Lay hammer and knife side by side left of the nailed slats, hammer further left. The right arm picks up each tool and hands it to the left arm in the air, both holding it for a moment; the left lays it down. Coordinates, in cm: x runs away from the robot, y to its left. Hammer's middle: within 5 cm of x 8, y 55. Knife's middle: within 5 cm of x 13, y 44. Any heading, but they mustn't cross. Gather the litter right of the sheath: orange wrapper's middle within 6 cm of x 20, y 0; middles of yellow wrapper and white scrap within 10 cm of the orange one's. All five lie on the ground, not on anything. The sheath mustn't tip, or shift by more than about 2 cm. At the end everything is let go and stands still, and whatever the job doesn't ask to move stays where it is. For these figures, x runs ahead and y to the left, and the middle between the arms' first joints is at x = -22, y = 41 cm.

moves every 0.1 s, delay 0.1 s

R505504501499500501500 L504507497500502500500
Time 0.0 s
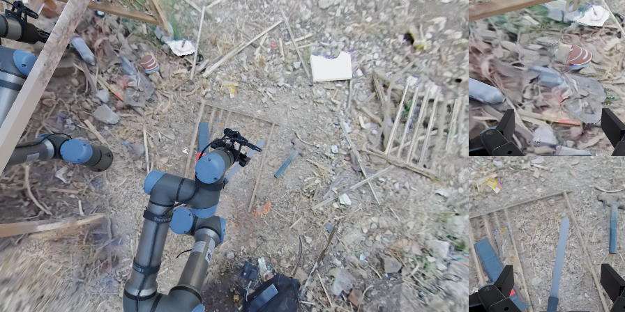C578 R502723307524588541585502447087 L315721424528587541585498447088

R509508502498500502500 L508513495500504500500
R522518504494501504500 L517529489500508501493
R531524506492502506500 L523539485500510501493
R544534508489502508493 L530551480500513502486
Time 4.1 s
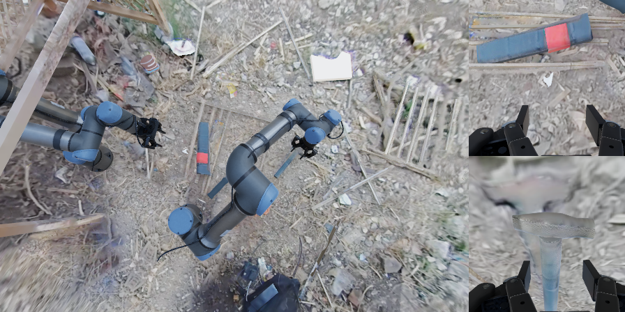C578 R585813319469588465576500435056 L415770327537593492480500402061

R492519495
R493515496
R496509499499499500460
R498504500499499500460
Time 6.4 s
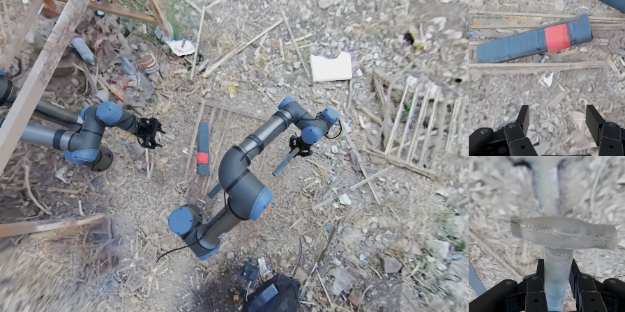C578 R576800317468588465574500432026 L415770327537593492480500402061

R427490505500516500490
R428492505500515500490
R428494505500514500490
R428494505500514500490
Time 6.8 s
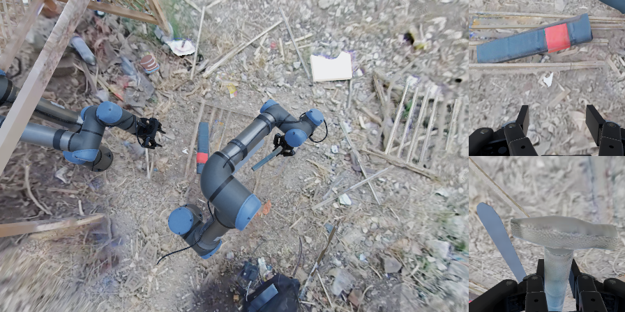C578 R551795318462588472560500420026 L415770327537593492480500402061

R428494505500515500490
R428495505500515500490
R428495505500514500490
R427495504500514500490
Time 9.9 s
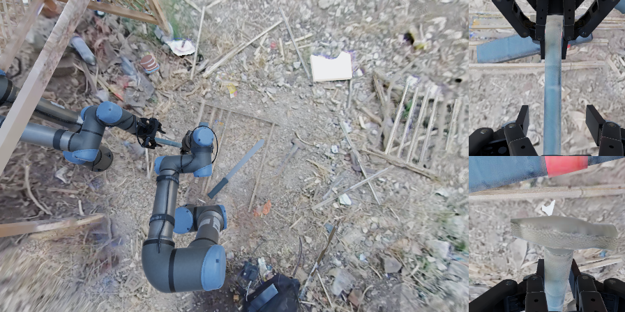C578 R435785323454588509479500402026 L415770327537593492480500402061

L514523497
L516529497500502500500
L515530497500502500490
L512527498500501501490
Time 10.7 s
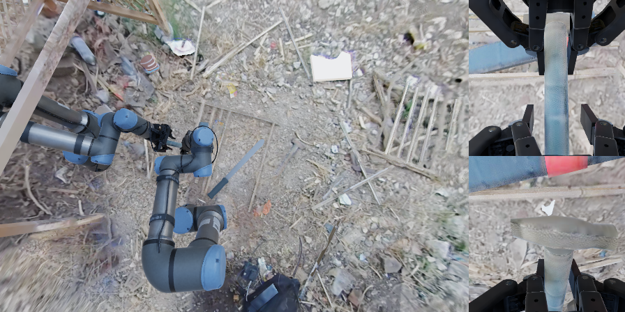C578 R435785323454588509479500402026 L423785326537593491478500402051

L499502500500500500460
L499501500500500500465
L500501499500500500475
L499501499500500500475
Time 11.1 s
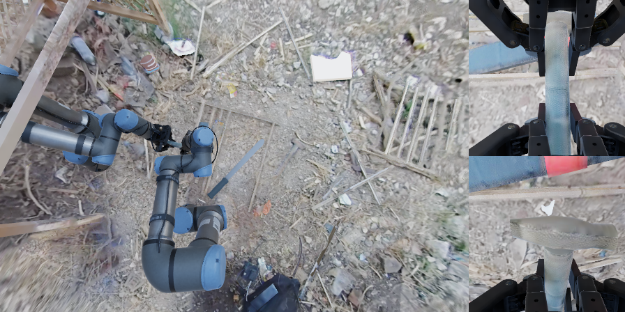C578 R435785323454588509479500402026 L424785326537593492478500402026

L499501499500500500475
hold
hold
hold
R501501500500500500537
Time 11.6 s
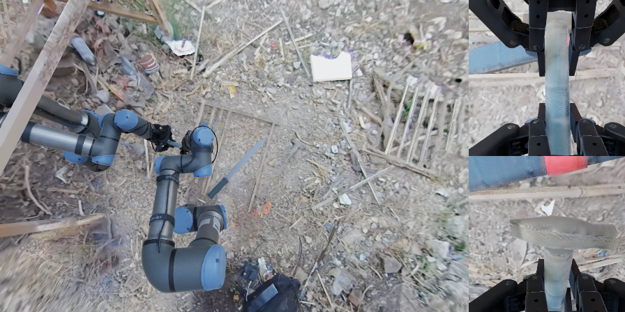C578 R435785323454588509479500402026 L424785326537593492478500402026

R501501500500500500537
R501500500500500500537
R501500500500500500529
R505492499500500500517
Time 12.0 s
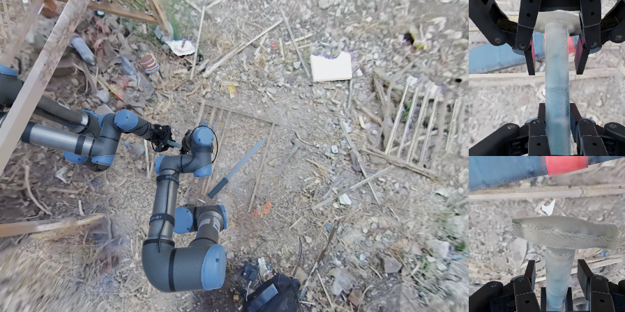C578 R435785323454588509480500402051 L423786326537593492478500402026

R510483498500500500505
R522469494
R530462490
R541470482501490500500 L499500502500498500490
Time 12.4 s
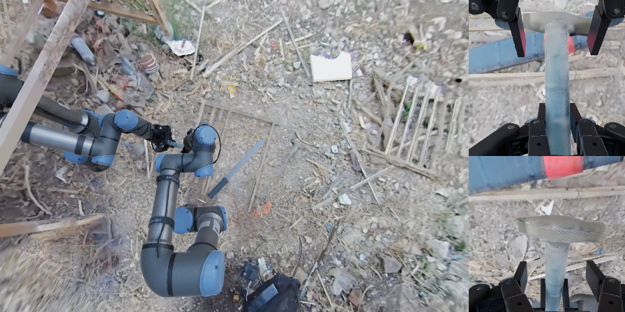C578 R439778322454588509480499402062 L423786326537593492478500402026

R546485476500480500500 L497501504500496500490
R555502468500471500500 L493503508500490500490
R559510464500470500500 L489504511500486500490
R561520462500468500500 L484506517500479500490
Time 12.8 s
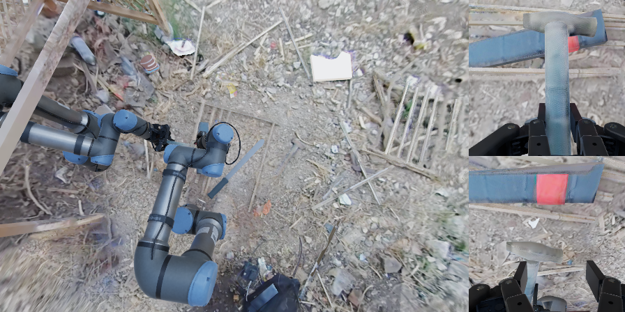C578 R456774313453588497505500400062 L422786327537593494485500401026

R559525463500468500500 L481507520500475500490
R557533465500467500500 L477509523500470500490
R556537465500468500500 L476509524500469500490
R550540468500469500500 L475509525500468500490
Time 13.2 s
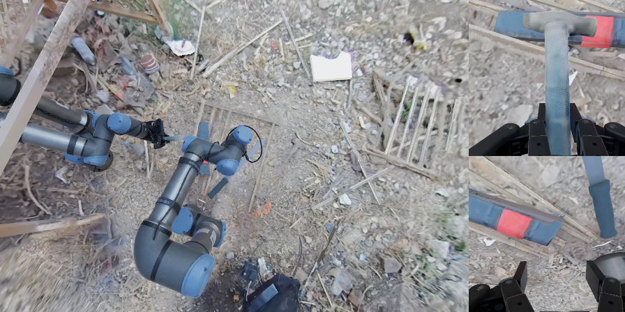C578 R475782301457588481540500408062 L416789333537593504513499401026

R545540469500471500500 L476509525500469500490
R528540473500479500500 L476509524501469500490
R516540476499487500500 L476509525501469500490
R502534482499495500500 L475509524500468500490
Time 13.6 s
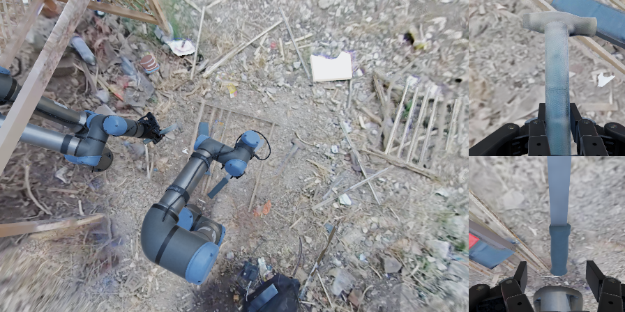C578 R491798290467589467572500430062 L405793343531593520555500416026

R498528486 L475509524500468500490
R496515492 L476510524500468500490
R498507496 L477510523501469500490
L480512520500470500490
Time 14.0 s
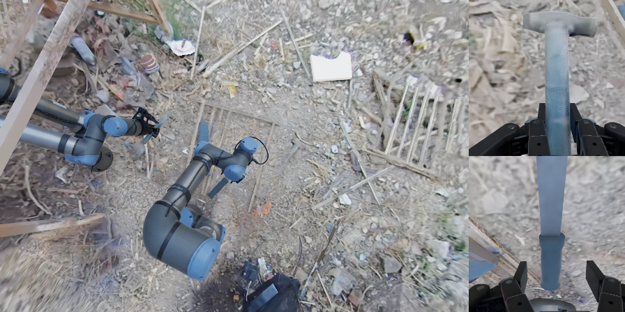C578 R491807286468588465574500432062 L396796351521593531583500444026

L483514517500472500490
L486519514500480500490
L489521512501487500490
L491530509500494500490
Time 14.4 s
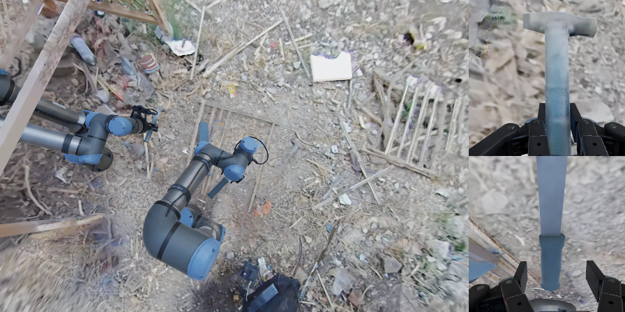C578 R491807285468588465574500432062 L390802357510593536596500472026

L494536507500497500490
L497535504
L499528502
L500520501
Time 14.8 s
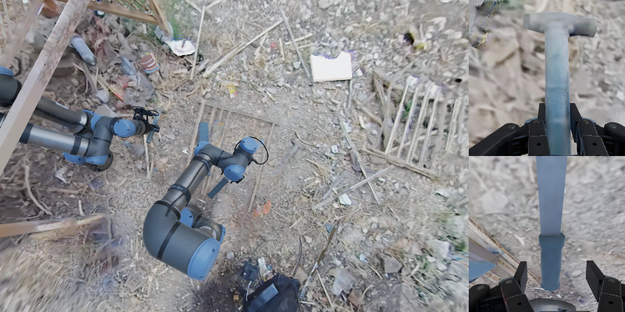C578 R491807285468588465574500432062 L388814359509593536597500476026

L499517501
L500509501501500500521
L500504501500500500521
L500500501500500500521
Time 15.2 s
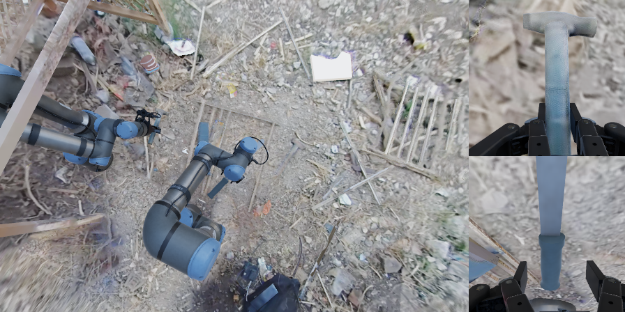C578 R491807285468588465574500432062 L388819359509593536597500476029

L500500500500500500514
hold
hold
hold
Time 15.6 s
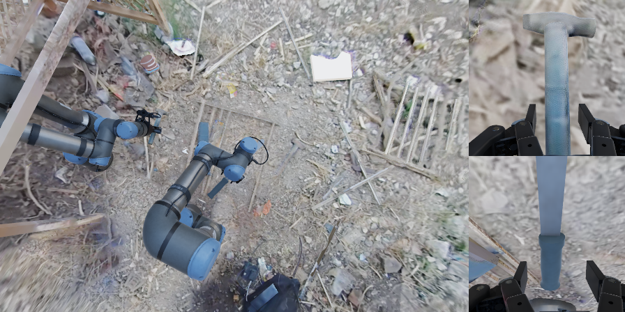C578 R491807285468588465574500432062 L388819359509593536597500476046

hold
R498506499 L499494499
R496512497500501500500 L498489496
R493521495 L499477491
R491525494501502500500 L499470488
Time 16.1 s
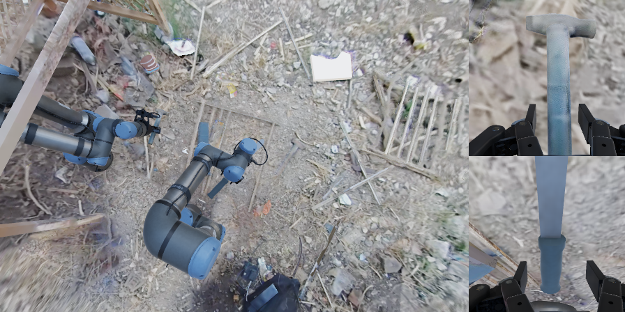C578 R490810284468588465573500432062 L387816358509593536597501476046

R490526493 L499463486
R491523493 L497463486
R493517494 L498471489
R495514496 L499479492
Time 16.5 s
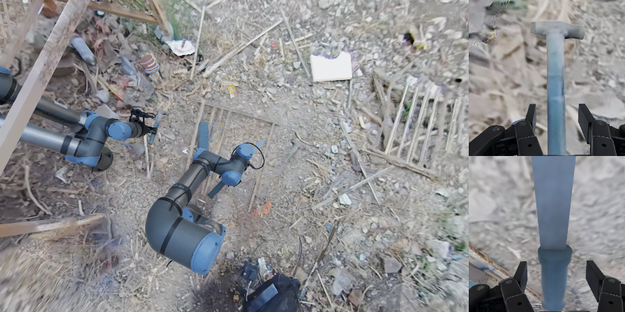C578 R487819282468588466572500431062 L386804354509593536597500476046

R497507498500500500460 L500490496
R499504500500500500460 L501494498
R500500501500500500460
R500500501500500500460
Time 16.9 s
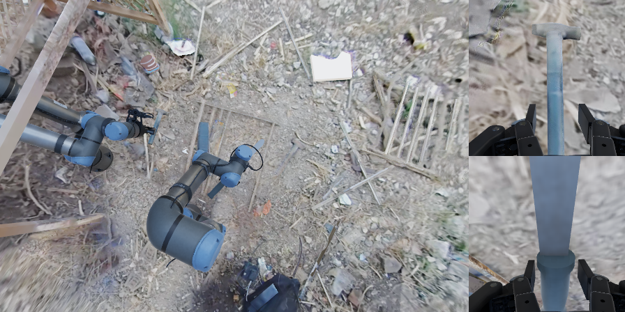C578 R486821281468588466572500431041 L386800352509593536597500476046

R500499501500500500464
R500499501500500500464
R500499501500500500464
hold
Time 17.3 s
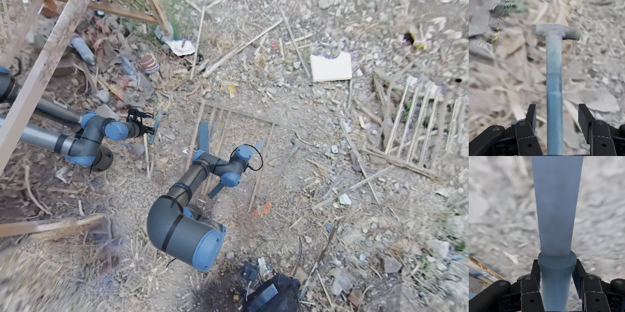C578 R486821281468588466572500431035 L386800352509593536597500476046

hold
R500490502 L501499498500502500500
R500481502 L503498497500504500500
R499463503 L507493494500510500500
R498453503 L510490492500514500500
R492449509501502500490 L515484488500522499500
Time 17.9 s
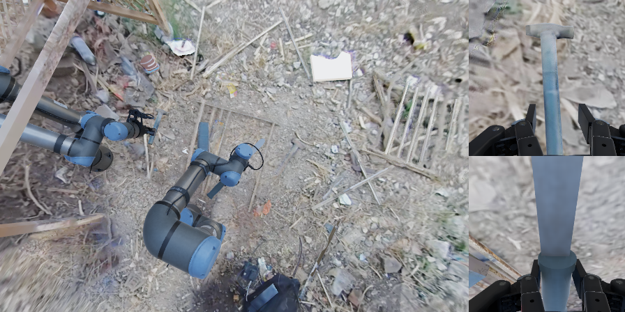C578 R486813281468588465572499431035 L387799351511593536595501469046

R486455513501505500490 L518482485500526499500
R473464524501515500490 L521478482500531500505
R464471531501524500490 L522477480500533500505
R452479540500530500490 L523476480500534500507
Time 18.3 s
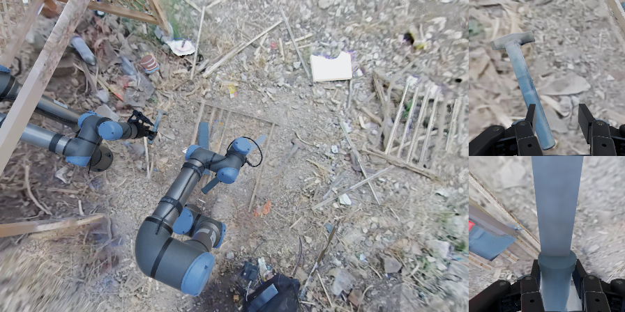C578 R479798286464588470564500423035 L394792346523593530579500439049

R447482545500531500490 L523476480499534500500
R443485547500532500490 L523476481499534500500
R443485548501533500490 L522477480500534500500
R444486547501532500490 L522477480500534499500
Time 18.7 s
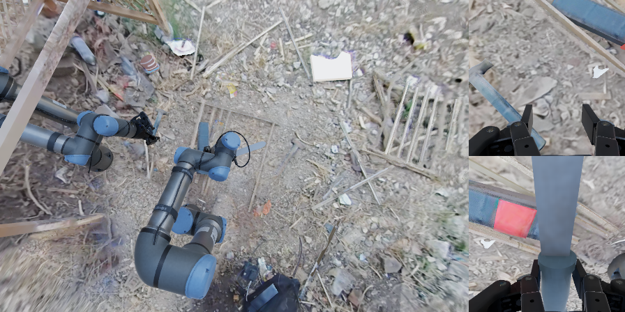C578 R460791302455588486529500404035 L402783339533593517546500411053

R445486546500531500490 L522477480500534500500
R452488539500527500490 L521478482500532500506
R459489533500523501490 L519479482500530500506
R473492522501515501490 L516483485500525500507
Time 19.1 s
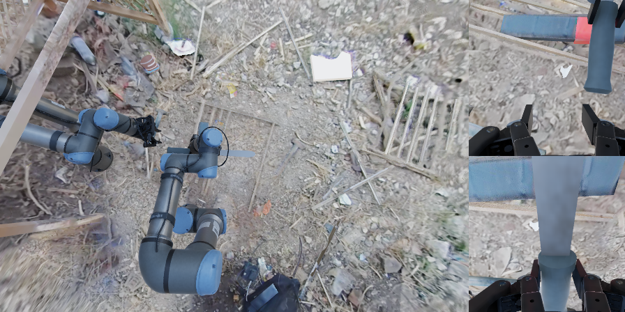C578 R441787318454589504492500400035 L410775332537593502506500400056

R481494516500510500490 L513485488500521500500
R492497507500505500490 L508491492500513500500
R496498503 L505494495500508500500
L502498498500503500500
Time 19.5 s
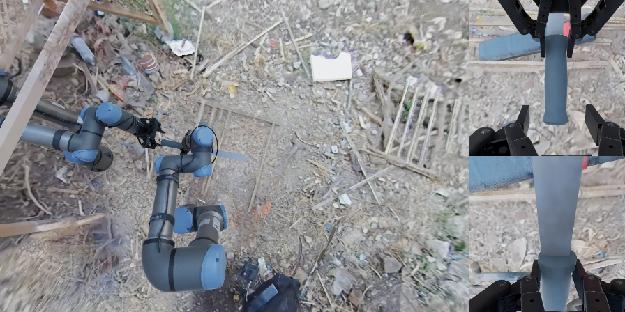C578 R435785323454588509480499402035 L414770328537593493482500402060

hold
hold
hold
L504506499
L508513498
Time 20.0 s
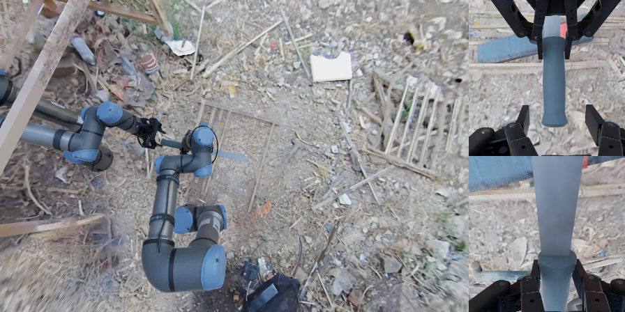C578 R435785323454588509479500402035 L415770327536593493480500402060

L514524497
L516529496
L515530496
L512527497
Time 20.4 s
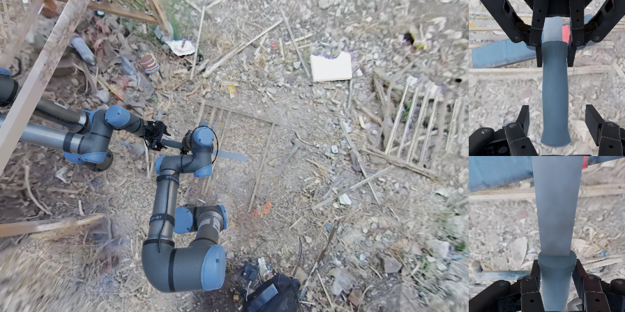C578 R435785323454588510479500402035 L420778326537593493480500402060

L508521498
L506517498
L503510499500500500460
L501505499500500500460
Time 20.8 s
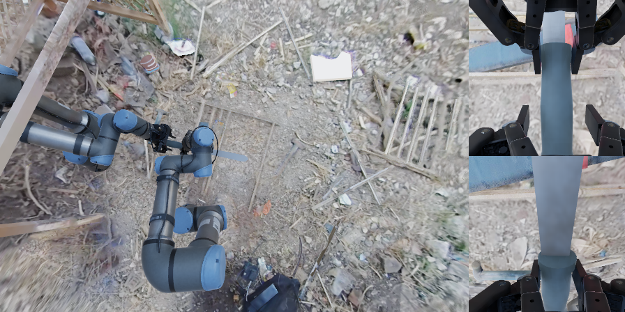C578 R435785323454588510479500402035 L423785326537593493480500402060

L500501500500500500460
L500501500500500500460
L499501499499500500465
L499501499499500500465
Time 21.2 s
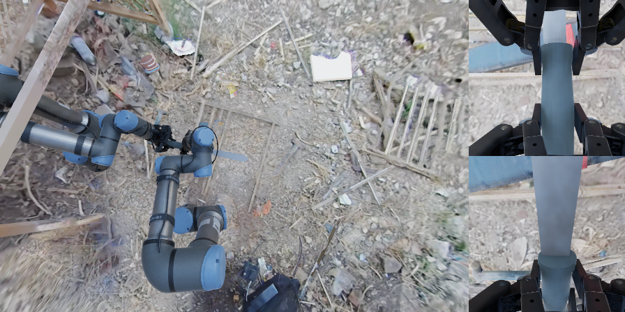C578 R435785323454588509479500402035 L424785326537593493480500402035

L499501499500500501465
hold
hold
hold
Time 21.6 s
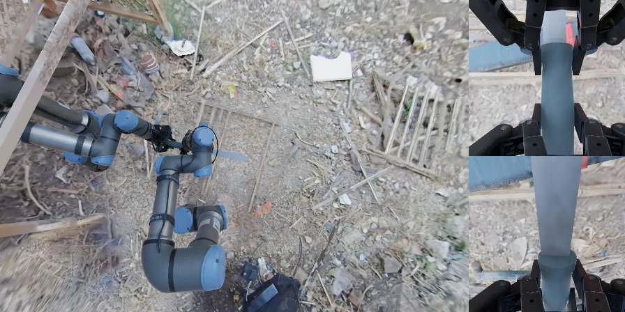C578 R435785323454588509479500402035 L424785326537593493480500402035

hold
R500500500500500499527
R501501500500500499527
R500501500500500499527
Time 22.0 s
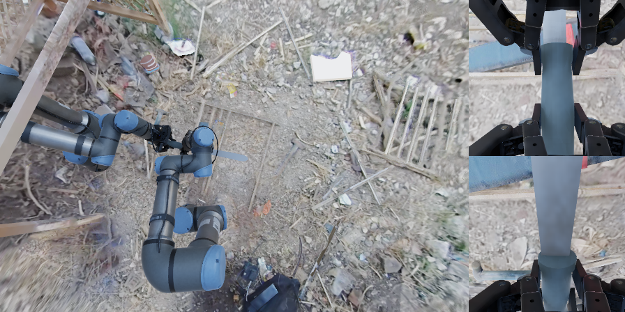C578 R435785323454588510479500402038 L424785326536593493480500402035

R499500500500499500521
R503493499500499500509
R507485498
R518472495
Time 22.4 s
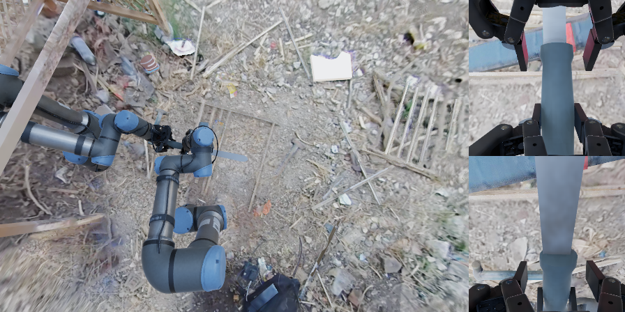C578 R436784323454588510480500402062 L423786325536593493480500402035

R525464491
R539469480501495498500 L499501500500498500490
R547480471502489495500 L497502500500496499490
R555495463502485493500 L494504499500489499490
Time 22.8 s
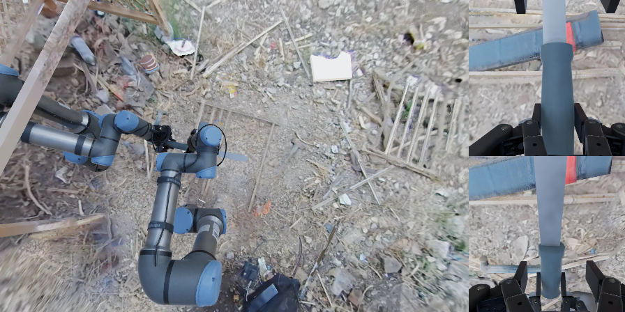C578 R446773318455589509483501401062 L423786325536593493481500402035

R556501461502484492500 L491505498500484499490
R557505459502485493500 L487507497500477500490
R557504458502484492500 L483509497500473500490
R557506458502485493495 L481510496500469500490
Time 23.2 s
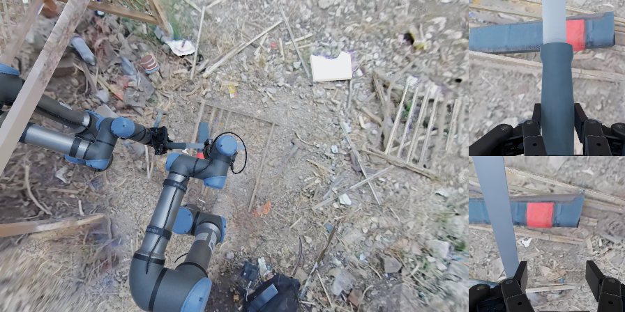C578 R466773304463593503503505400062 L419788324537593501503500400035

R557507458502484492495 L481511496500467500490
R557510459503484493494 L481511495500467500490
R556511459502484492500 L481511496500467500490
R556515459502484493500 L481511495500468499490
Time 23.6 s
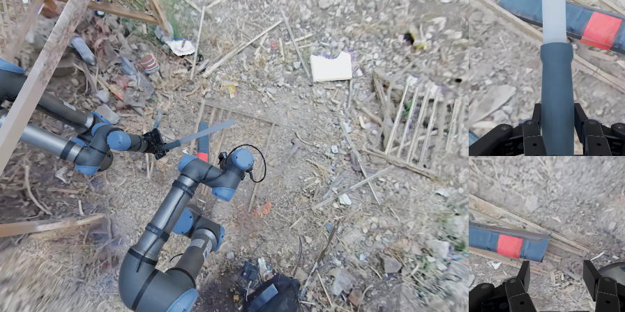C578 R487776289471596500523507403057 L412793323533593516543500410035

R555516460502484492500 L481511496500467499490
R555519460502484493500 L482512496500467500490
R554520460502485493500 L483513497500467500490
R554523459502485493500 L487513496500469500490
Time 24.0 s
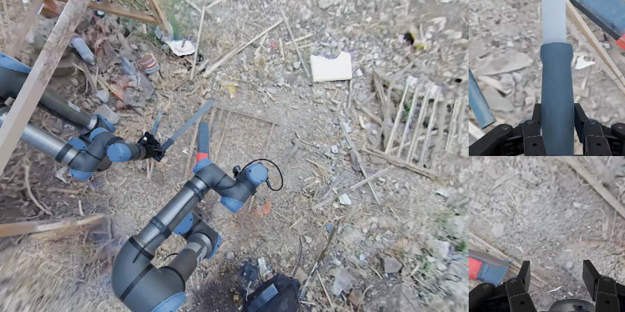C578 R508781275481598498543507410056 L405797321524593528576500435035

R554524460502484493500 L488513497501470500490
R553525460501484493500 L490515497500478500490
R553525460501484493500 L489519497500484500490
R551527461502484493500 L491529497500493500490
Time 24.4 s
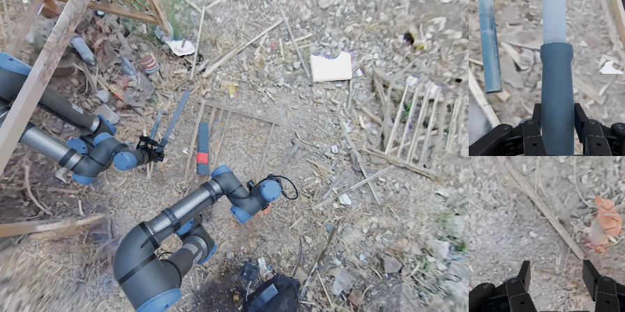C578 R528790261491600498560504420056 L401803320513593535593500464035

R550529462502484493500 L492538498501497500490
R537535471502488495500 L496537499
R525539480501493497500 L498530500
R511536490 L501521500
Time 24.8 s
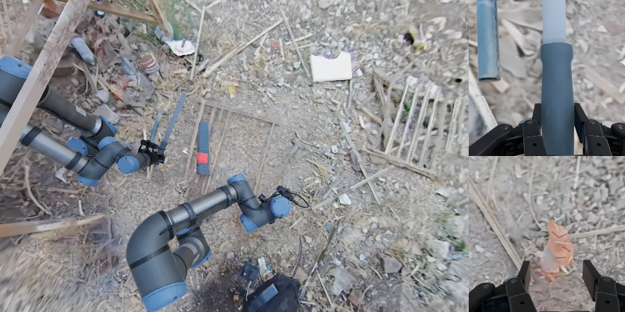C578 R544800249500600500573500432056 L398815319512593536595500468035

R505530495 L500518501
R500517499 L501510501500500500518
R499508499 L500504501500500500518
L500499501500500500518
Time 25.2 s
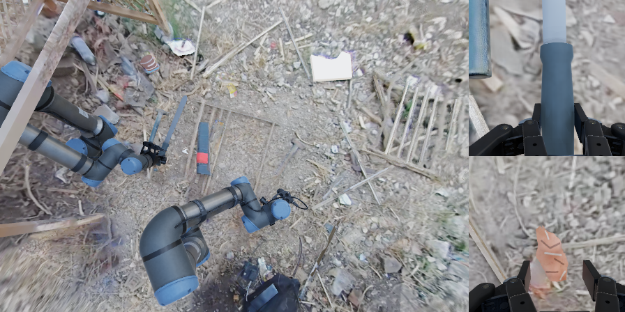C578 R547809247500600501574500433056 L398821319512593536595500468038

L500499500500500500513
hold
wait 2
R500502500499497500500 L500494498
R500502500500495500500 L499489496
